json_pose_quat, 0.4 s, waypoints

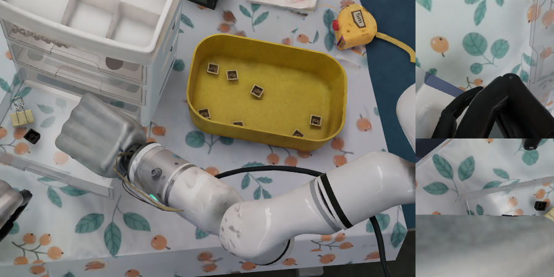R 333 49 72, 2 9 -100, 52 85 9, 14, tips -10 99 109, -27 114 136, -27 80 81, -39 88 64, -56 85 55. L 258 165 33, 5 -36 -93, 78 -57 26, 0, tips 1 100 104, 23 107 135, 24 80 83, 37 88 66, 53 88 56. Camera 2 9 866, 41 -13 -90, -7 -99 11
{"right": {"position": [0.333, 0.049, 0.072], "rotation": [0.003, -0.271, -0.961, -0.047], "gripper": 0.014, "thumb": [-0.010, 0.099, 0.109], "index": [-0.027, 0.114, 0.136], "middle": [-0.027, 0.080, 0.081], "ring": [-0.039, 0.088, 0.064], "little": [-0.056, 0.085, 0.055]}, "left": {"position": [0.258, 0.165, 0.033], "rotation": [0.173, 0.885, 0.429, -0.058], "gripper": 0.000, "thumb": [0.001, 0.100, 0.104], "index": [0.023, 0.107, 0.135], "middle": [0.024, 0.080, 0.083], "ring": [0.037, 0.088, 0.066], "little": [0.053, 0.088, 0.056]}}

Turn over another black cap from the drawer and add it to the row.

{"right": {"position": [0.300, 0.002, 0.072], "rotation": [-0.143, -0.213, -0.966, -0.017], "gripper": 0.006, "thumb": [-0.010, 0.099, 0.110], "index": [-0.027, 0.115, 0.136]}, "left": {"position": [0.257, 0.165, 0.033], "rotation": [0.172, 0.888, 0.422, -0.059], "thumb": [0.002, 0.100, 0.106]}}
